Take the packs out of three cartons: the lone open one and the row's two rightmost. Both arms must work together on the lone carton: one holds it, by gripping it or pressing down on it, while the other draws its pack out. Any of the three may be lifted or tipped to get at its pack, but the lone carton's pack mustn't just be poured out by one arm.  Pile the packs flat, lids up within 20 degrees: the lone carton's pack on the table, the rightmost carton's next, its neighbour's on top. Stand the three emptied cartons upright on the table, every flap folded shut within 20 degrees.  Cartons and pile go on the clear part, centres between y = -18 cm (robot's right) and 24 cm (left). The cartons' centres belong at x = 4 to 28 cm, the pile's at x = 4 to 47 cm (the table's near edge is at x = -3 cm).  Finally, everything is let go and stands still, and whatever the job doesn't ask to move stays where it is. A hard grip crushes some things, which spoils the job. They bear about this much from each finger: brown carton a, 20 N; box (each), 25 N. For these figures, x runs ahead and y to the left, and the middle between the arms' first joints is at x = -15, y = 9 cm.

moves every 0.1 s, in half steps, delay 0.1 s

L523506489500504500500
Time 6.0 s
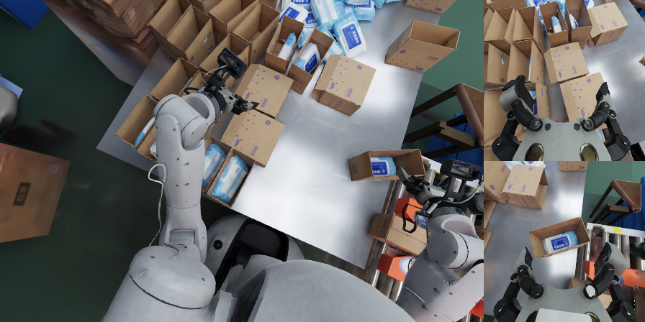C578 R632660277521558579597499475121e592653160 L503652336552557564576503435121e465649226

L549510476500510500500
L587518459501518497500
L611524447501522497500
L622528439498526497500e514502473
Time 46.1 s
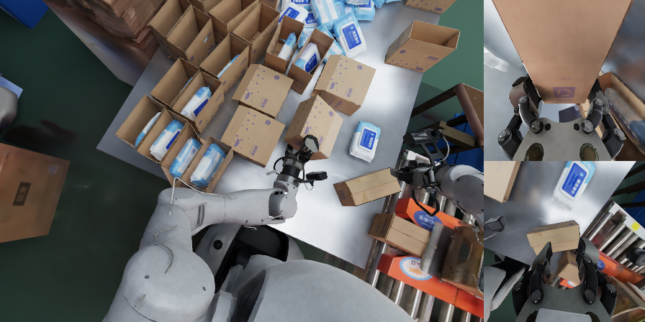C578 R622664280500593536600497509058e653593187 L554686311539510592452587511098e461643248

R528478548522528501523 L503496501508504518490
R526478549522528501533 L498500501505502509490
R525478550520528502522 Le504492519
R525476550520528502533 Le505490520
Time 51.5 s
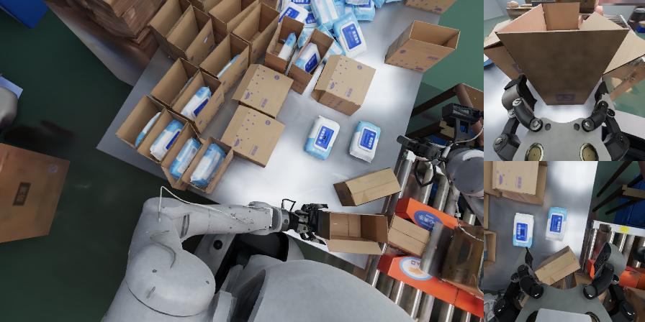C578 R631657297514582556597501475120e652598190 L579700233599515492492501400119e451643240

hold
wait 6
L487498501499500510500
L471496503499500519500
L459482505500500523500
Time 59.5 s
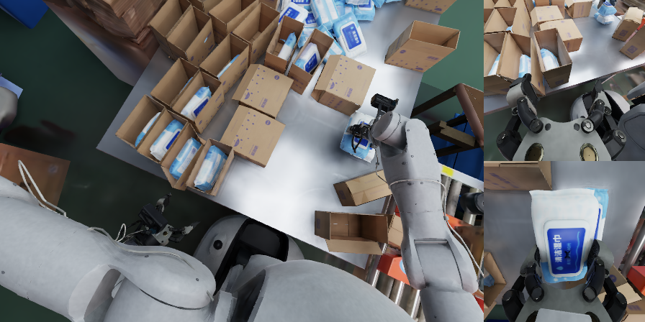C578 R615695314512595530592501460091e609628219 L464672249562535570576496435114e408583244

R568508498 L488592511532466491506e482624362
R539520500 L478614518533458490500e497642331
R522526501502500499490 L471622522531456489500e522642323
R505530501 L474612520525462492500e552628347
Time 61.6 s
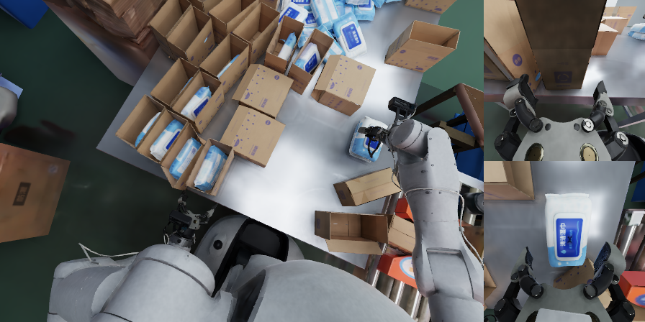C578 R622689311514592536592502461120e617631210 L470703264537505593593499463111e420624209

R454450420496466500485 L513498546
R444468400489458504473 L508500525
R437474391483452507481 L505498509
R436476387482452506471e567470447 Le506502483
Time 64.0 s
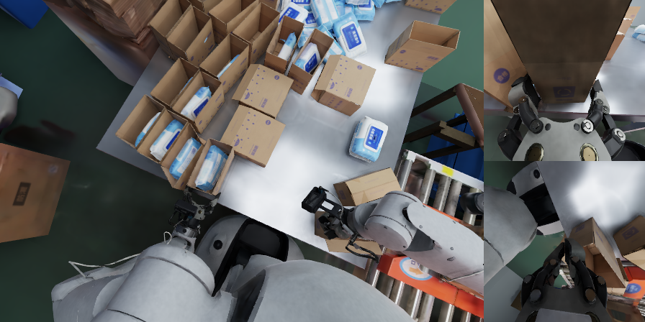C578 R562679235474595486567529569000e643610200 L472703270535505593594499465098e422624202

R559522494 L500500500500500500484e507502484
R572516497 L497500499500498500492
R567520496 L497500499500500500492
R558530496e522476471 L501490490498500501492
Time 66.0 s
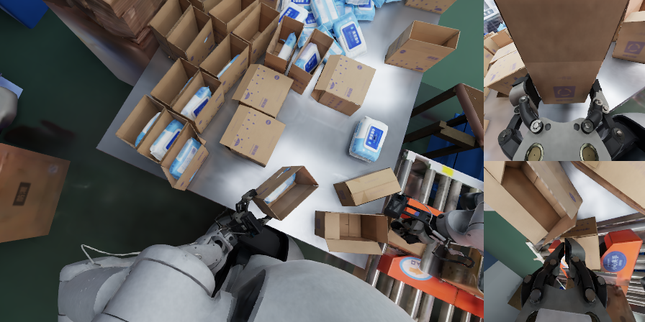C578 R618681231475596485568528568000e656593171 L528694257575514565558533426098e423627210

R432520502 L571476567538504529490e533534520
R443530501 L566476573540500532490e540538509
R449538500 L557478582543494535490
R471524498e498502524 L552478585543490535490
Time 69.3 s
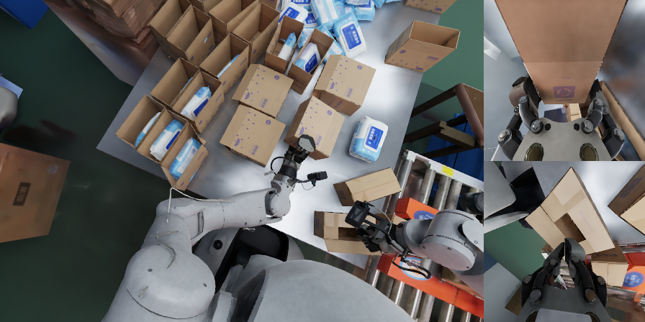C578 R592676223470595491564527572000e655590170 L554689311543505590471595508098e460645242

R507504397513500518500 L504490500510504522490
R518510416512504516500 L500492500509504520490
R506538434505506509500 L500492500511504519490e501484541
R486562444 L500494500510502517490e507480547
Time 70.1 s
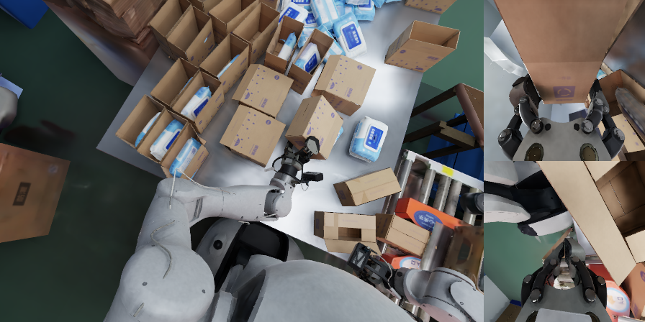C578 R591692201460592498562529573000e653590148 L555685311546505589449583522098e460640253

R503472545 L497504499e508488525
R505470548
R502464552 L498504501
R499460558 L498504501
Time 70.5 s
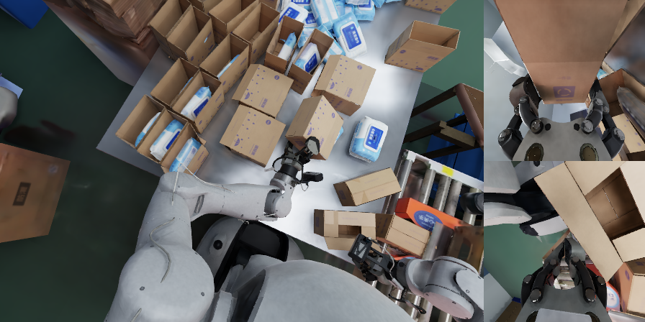C578 R591686209460591498562529573000e654591154 L555685311546505589449583522098e461639256

R499468570 L498504501
R500478576e506518554 Le505494513
R500500572e503524556 Le506492515
R496520560
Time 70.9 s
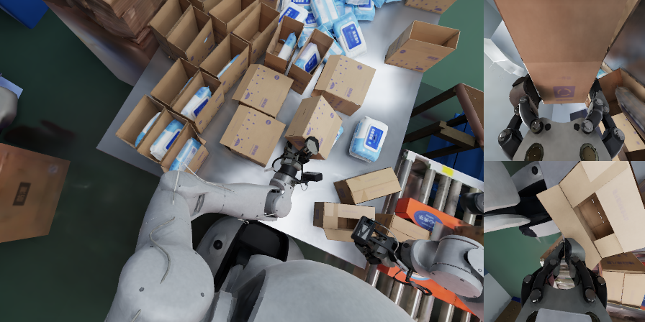C578 R591682223460592499562528573000e655593164 L555686311546505589449583522098e461638256

R498530552
R499530549
R498516529
R497504511
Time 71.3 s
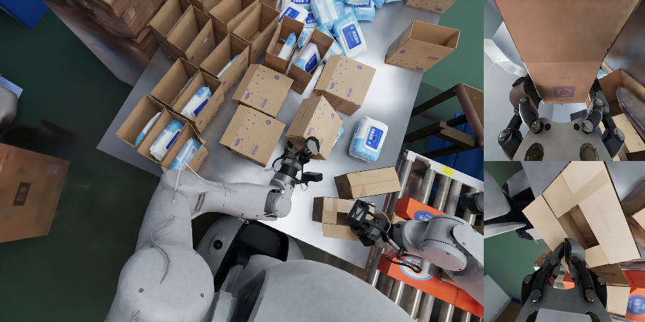C578 R591688232460592499562528573000e655596173 L555686311546505589449583522098e462638257

hold
hold
hold
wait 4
R500480496509496499500 L490492503499498503490
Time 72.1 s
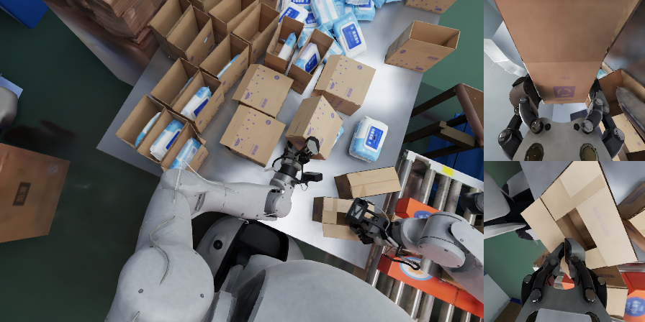C578 R591687232460592498562528573000e655596172 L555686311546505589449583522098e461637258

R499460491518492499500 L482482508499498505490
R505450485532488495514 L479470512495498503490
R510448481540484493507 L479462515492498498490
R520464475546482492507 L488456507487496482490
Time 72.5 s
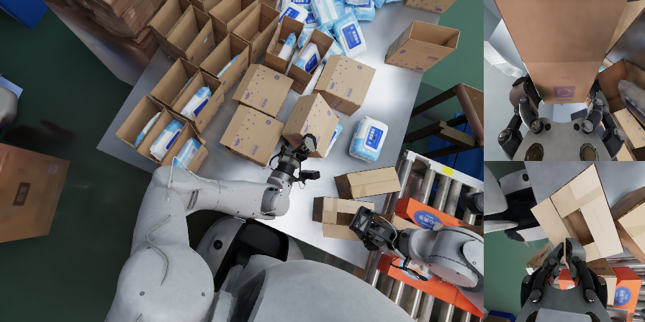C578 R591679230462591514554510583009e654592159 L550681313544509589446583518098e456635259

R533482476551482491500 L497456502485496470490
R546494468548482491510 L499468482484502468490
R557498471548484491508 L493482467484506472490
R541500455546484492512 L484500440487514482490
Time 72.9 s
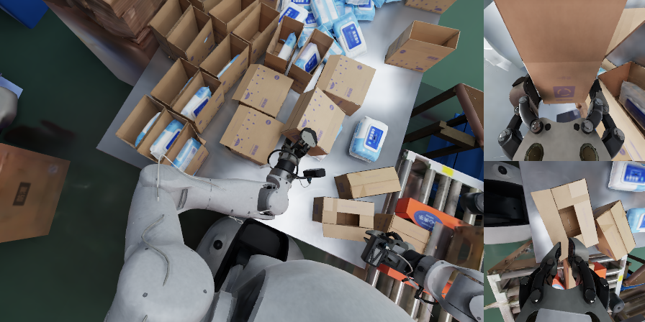C578 R599675229463582544539471587016e648585137 L549675310547509588466594508098e450633259

R524500438546484492508 L477512421492522491490
R497508439546484492508 L472524408493526495490e440482477
R483516450544484493505e491470492 L469524407493528495490e446480478
R483524466543482494500e519498524 L468522405493526495490
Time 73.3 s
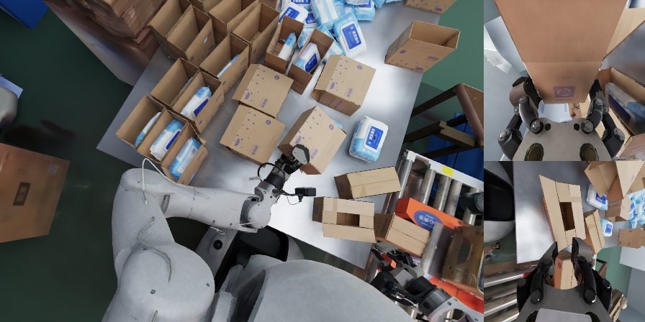C578 R601674221461563568524436573027e642579126 L545677294562510578474596509098e440630256

R490534476540480493500 L469522407493526495490
R494538485542480492500 L473522405494528494490
R493536492543478491500 L469524407495526496490
R492536493544478493500 L481518444495516499490
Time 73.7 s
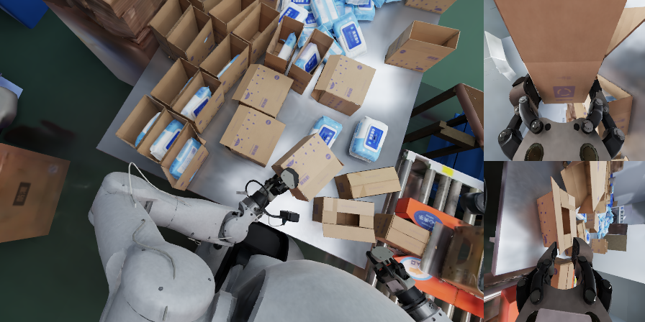C578 R600679220454540579510414549028e647584134 L539681275576509564481598510098e433626253

R494536494544478493500 L492510482
R491528492523486496500 Le508498514
R492516493502494499500 Le508498514
R495502496 L503498498
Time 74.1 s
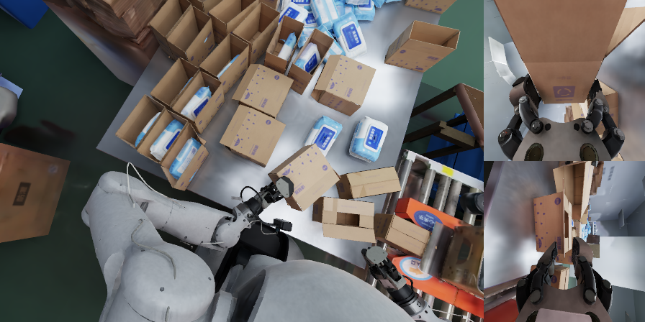C578 R599683219448526581503406533028e651593145 L538683273578510562480598509098e431625253

L503498498
hold
hold
hold
hold
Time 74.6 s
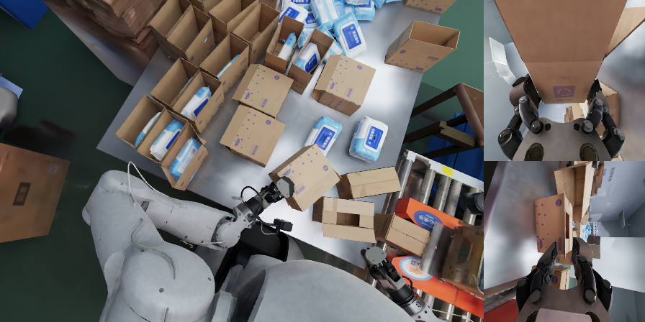C578 R599683219448526581503406533028e651593145 L538682273578510562480598509098e432625254

hold
hold
R492504514 L497514502
R483508526 L496528505
R471508538498500501495 L492544507501498502490
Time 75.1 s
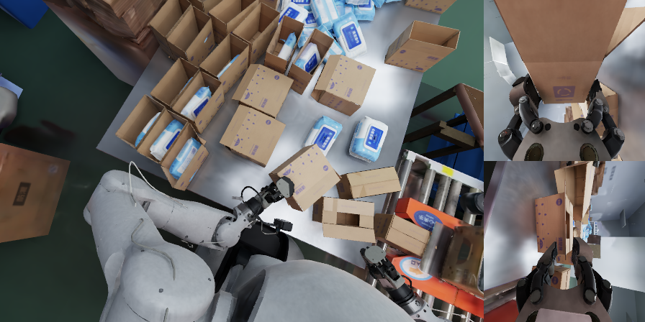C578 R598684221448527581503406533028e652594146 L538685274578510562481598509098e433626254

R468510544497500502495 L493552504
R470506543495500503493 L491552505498498501490
R473506541494502501500 L491552505e526516506
R486498527485502502494 L491522501486500492490e512500514
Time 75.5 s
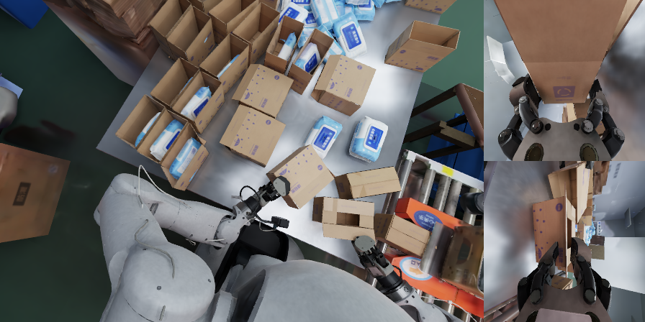C578 R593687229449531580504408538020e652597150 L536695275577510564481598507098e435628253

R492492514476502502495 L494492497477500484490
R503486510475506501493 L492472493464500474490
R503486510475506501495 L490466490456502468490
R503486510470506501500 L491474492460500470490
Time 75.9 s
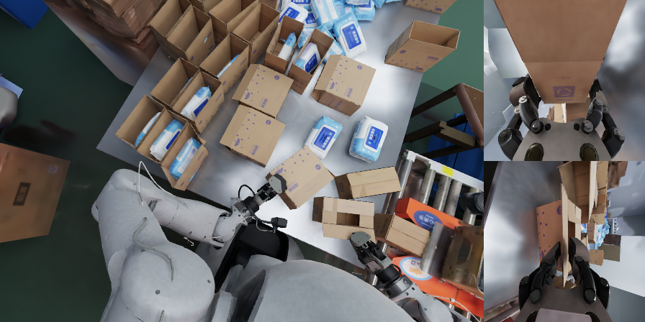C578 R591687230450546573506418556013e652593147 L535691273579512560499598482098e435626255

R504484511466506501500 L492484493464498474490
R505482516462506502500 L495492491466498478490
R504480519459504501500 L496498493468500481490e481494488
R503480521461504500500 L496502493470500480490e482498481
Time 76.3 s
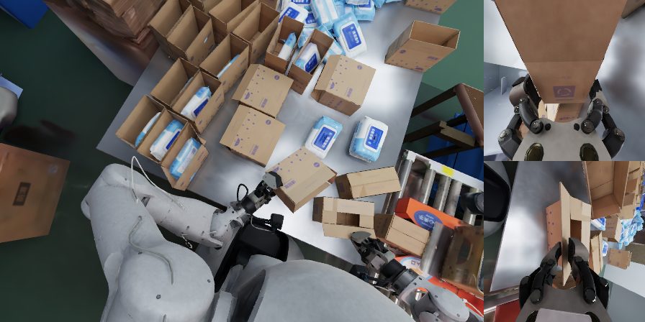C578 R592686230452567557510440579012e651590144 L535689270581514557515589457098e432623256

R503482521461504500500 L492504498470494480490
R500486521460502498500 L494506497471496482490
R500486523460500498500 L494504497471498482490
R500488523460500498500 L492506498471496482490
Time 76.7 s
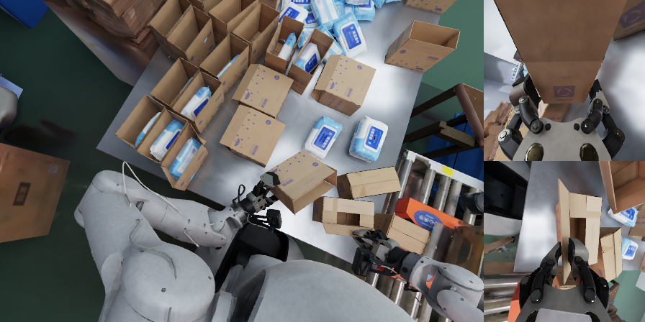C578 R592685231454583532513470595012e653591151 L535690268582515555528574439098e429623252

R503490526460500498500e512524576 L493504495471496482490e483502471
R501492525460498498500e508526586 L493506495471496482490e479504464
R498496524458498499500 L490506499471496482490
R499498522457498497500 L492508498471496482490
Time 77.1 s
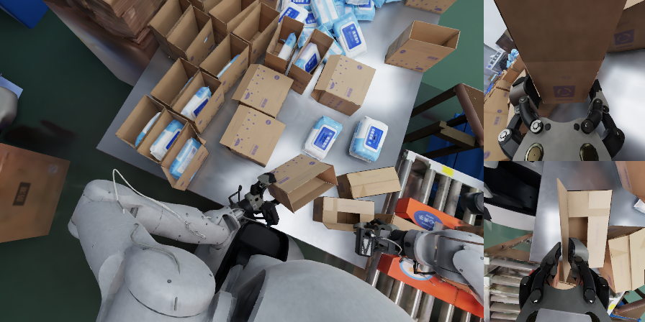C578 R592684232454589503513504599012e655594166 L534690266583515553538553425098e426623248

R501498525457498497500 L492506498471496482490
R500500516476498498500 L493506495469498483490e485504467
R501502513 L494506497471498482490e486504464
L490508499471494482490
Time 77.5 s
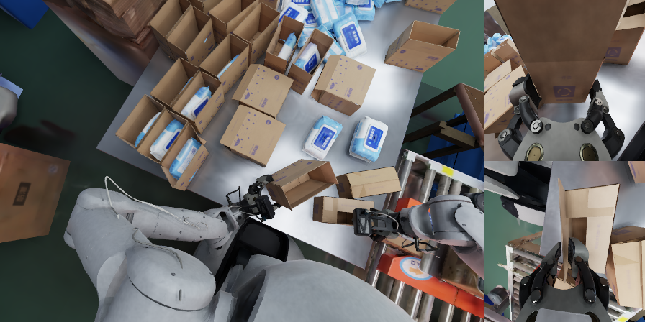C578 R593683235456588486513522597012e655595180 L534691264585516550545529416098e424623243

L493508495471496482490
L494510497475496485490
Re501486509 L493514500479496487490
Re501484509 L495522499483498491490
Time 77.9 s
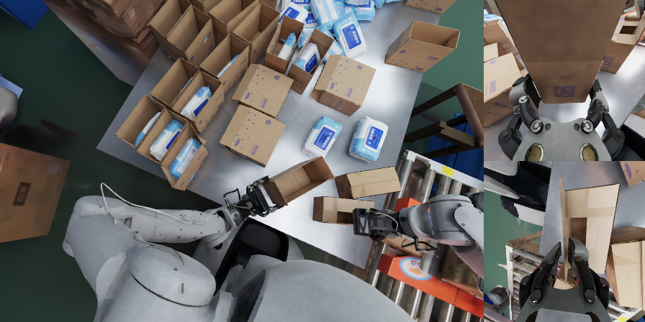C578 R592684235455588486513522597012e655594181 L534692263586515549549506413098e424624240

R504498502 L496528500490498494490
L497532502
L497536502
L498524504500500500523
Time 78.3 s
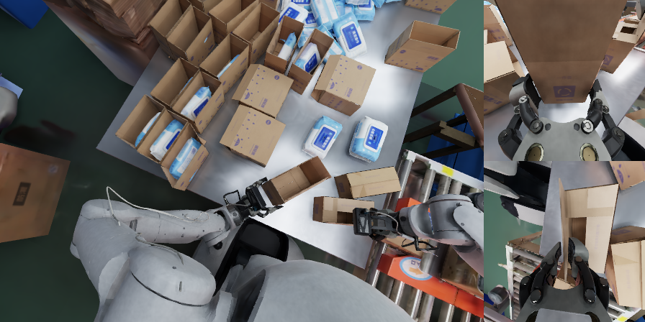C578 R593683235456589486513522597012e655593181 L533699262586515549549501413098e425627239

L498508504500500500523
L498502504501498502517
L498500504
hold
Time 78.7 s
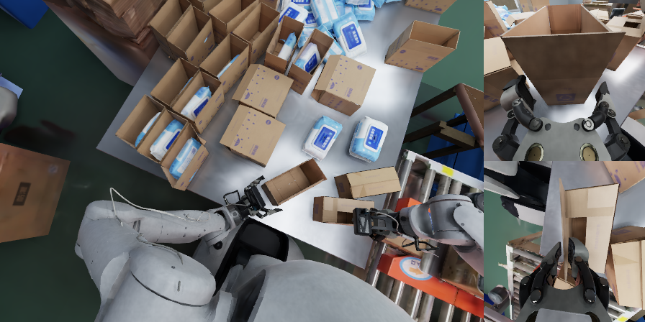C578 R593683235456588486513522597012e655593182 L533699263586515549550501413119e426628238

hold
hold
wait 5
R501472506503496498500
R504442511507494496500
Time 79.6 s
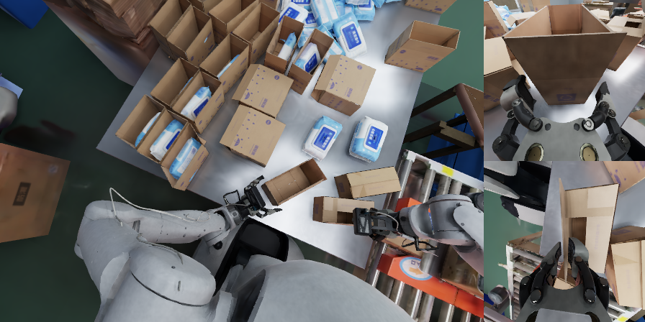C578 R593682235456589486512521597012e655592181 L533699263586515549550501413119e426628238

R498450501512502489500
R494472490515510478500
R485490474513514474494
R483496471513514474494
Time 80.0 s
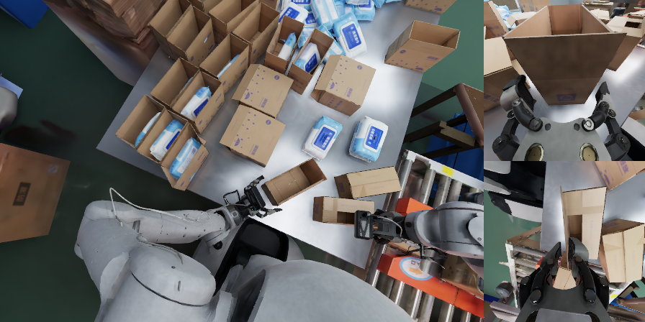C578 R592675235469595497521510597009e656589178 L533699263586515549550501413119e426627238

R484512468511510480492 L487498494495500507500
R484526472507508484500 L476496486490500515500
R492532493500504493500 L465486476484500521500
R497532518 L460480470482500524500
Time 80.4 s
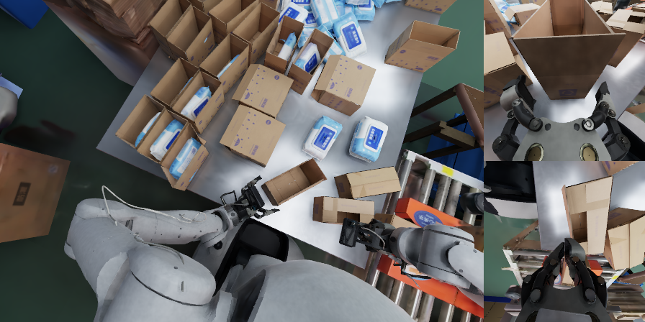C578 R590679231481598505528501596000e655590178 L528699261583528549550501414119e421621240

R505530541 L472446479488502516500
R505526548 L488420486492502507500
R503528549 L499400494
R501532546 L503392498
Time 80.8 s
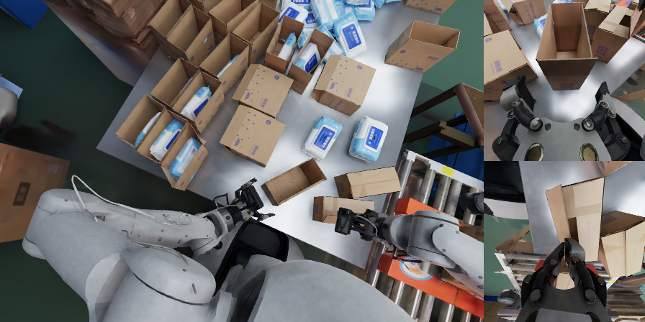C578 R592685241481598504528501596000e654592185 L524685258580538546550500413119e414607245

R500520523 L507402500499506503500
R497506506e498512501 L506414499500512507500
R499476503 L503432540501522513500
R503452505 L499450577498530517500
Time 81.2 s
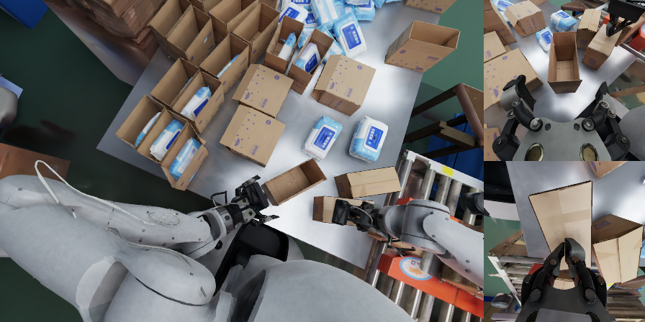C578 R592686244481598504528502596000e653593188 L525668259582544537542499409119e411592249

R506424518503506501514 L503466572502536524500
R511410526503510501507 L511476540503542529500
R521432548506530503523 L517486509499542531500
R528460565510550506518 L516492495498542533500
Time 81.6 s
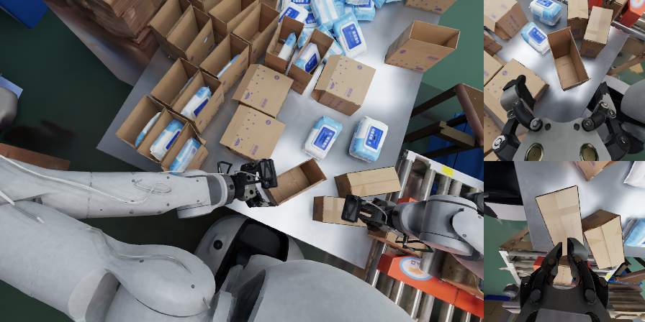C578 R593672249480598508539501592013e654590187 L524666267577563512513502401119e411582253

R533484569510560506538e500516493 L516494491497534534492
R533492573508564507528e497524499 L513494499498526536492
R530500571508566509540 L509494495496516541484
R528500572509566508527 L506494499497508543484e551604533
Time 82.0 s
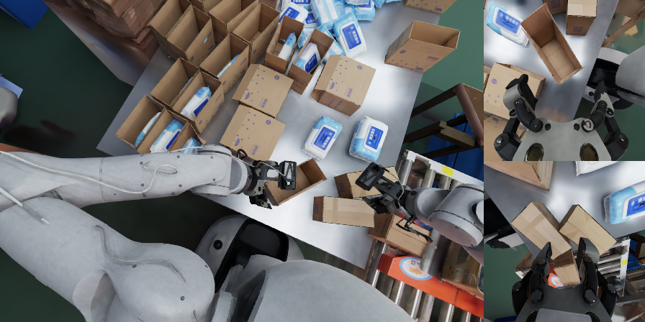C578 R601670264484596524577497564060e653591187 L524667264554584494493498400108e416593258

R519504572508564507536 L503494489498502545484e566602538
R511508575508562507524 L496496481499494547484
R495514575508558507528 L483496471500494548484
R486518575508558507518 L475498466499494549484
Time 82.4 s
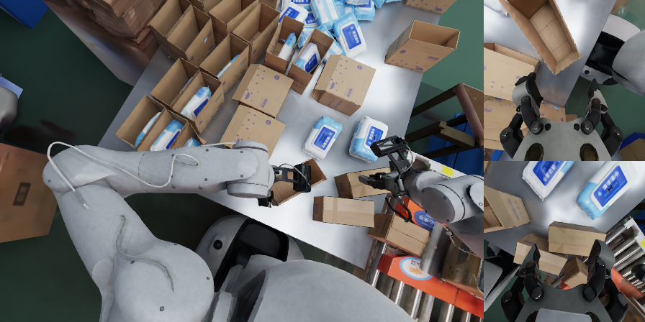C578 R604671280495593536598498520102e650597195 L520666260520598494498494400085e429606267

R468528576507556505518e452558569 L487500482500498528484e555436579
R456534579506554503510e438568576 L490500506505502513484e525446543
R431546580506550503506 L498500508502502503484
R418550582508548502500 L500500504501500502484
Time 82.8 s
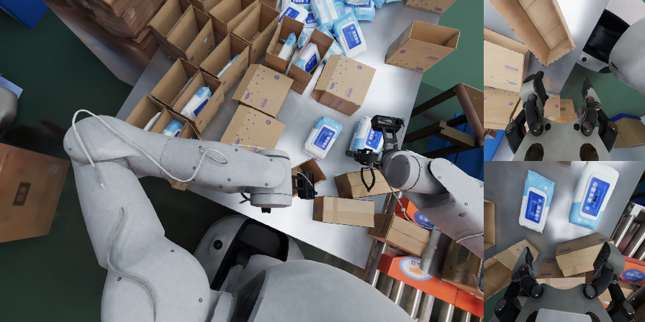C578 R599677297511590541597498477120e637609208 L518666257507600494499494400062e437601277

R412556579506546503500 L499502503500500500484
R411574577505560509500e247682518 L501502502500500500484e503470512
R413606553499554510500e256640510 L501500502500500500484e505464516
R414636522493542511500e280596500 L497500506503500501484
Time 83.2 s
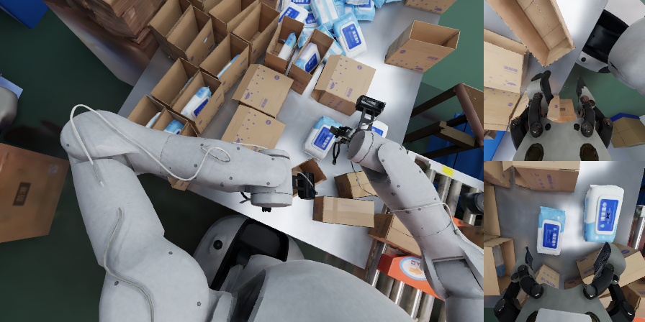C578 R590682315525584547589498455120e613629215 L518666257507600494499494400040e437599278

R427612487487520514500e366548492 L498500501500500500484
R454550480491504512500 L500500500500500500484
R496502500 L502500499500500500484
L502500499500500500485
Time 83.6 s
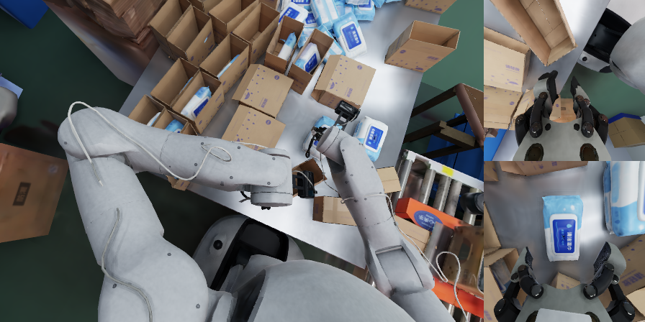C578 R581696313524588540585501447120e592638215 L518666257507600494499494400017e438597278

L500500500500500500488
L500500500500500500491
L500500500500500500494
hold
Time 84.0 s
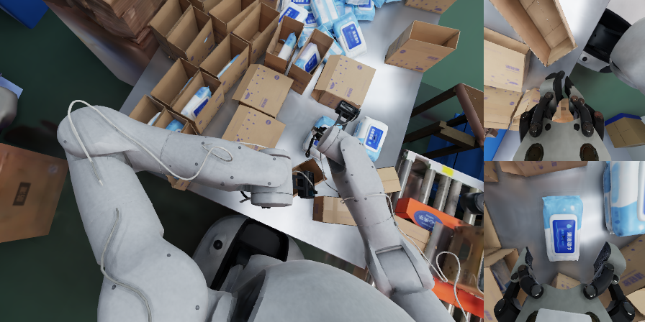C578 R581696313524588540585501447120e592637215 L518666257507600494499494400000e438597279

hold
R499522503497500502500
R501544506493502504500
R501554506490502506500
R500552507490502506500
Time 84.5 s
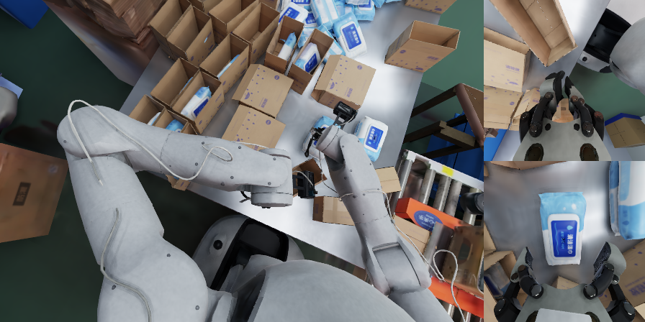C578 R581703314522591536585501447120e588636217 L518666257507600494499494400000e438597279

R501552509491504505500e459476529
R501552509491502505500e460466535
R495530503493502504500
R498506501
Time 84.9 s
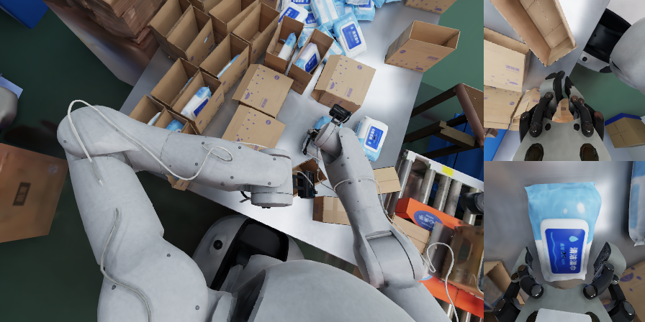C578 R581713315519593530584500446120e583632221 L518666257507600494499494400000e438597279

R499496503
hold
hold
hold
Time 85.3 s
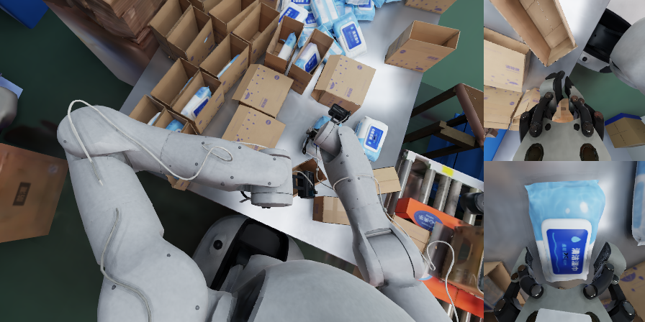C578 R581712315519593531584501446120e582631222 L518666257507600494499494400000e438597279

hold
R503500501500500500460
R501500502500500500460
R500500500500500500460
R500500500500500500460
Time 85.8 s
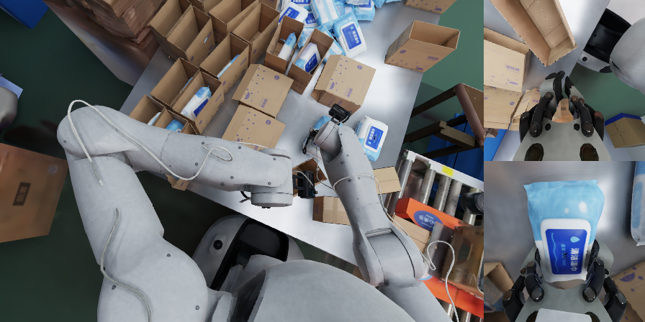C578 R581712315519593531584501446088e582630223 L518666257507600494499494400000e438597279

R500500500500500500460
R500500500500500500460
R498500501500500500460
L495538487500500496500
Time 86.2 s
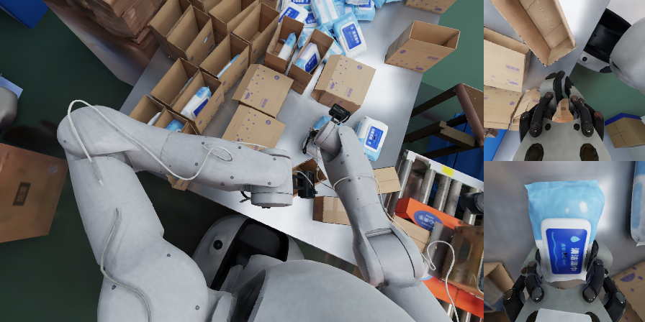C578 R581712315519593531584501446088e582630223 L518666257507600494499494400000e437597278

L490576476499500491500
L490578478
L500562493
R502482499 L531536514
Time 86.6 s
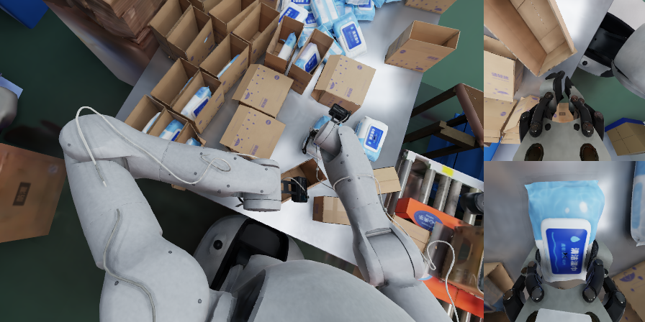C578 R581712316520593531584500445088e583631222 L518679255511599494500494400000e438600277

R503462498 L551516524e557510530
R511432503 L557512530e559504530
R511412503 L549518529
R516408504 L541528523
